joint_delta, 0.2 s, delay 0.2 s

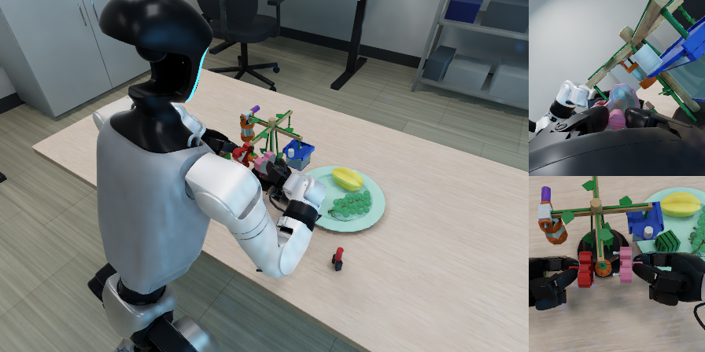R joints -33 -21 1 -13 68 73 -31, 263 -7 136, 19 96 19, 73 -1 -69, 13, tips -32 76 131, -33 95 124, -59 42 53. L joints -27 37 5 -10 -63 74 8, 255 99 133, 16 -97 19, 69 -2 -72, 13, tips 23 74 117, 24 95 119, 54 44 49. Camera -220 -413 694, 55 48 -68, 66 -75 0

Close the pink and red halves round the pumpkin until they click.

R493503507501502502499487t500500500i500500500 L497506505505488492508487t500500500i500501500
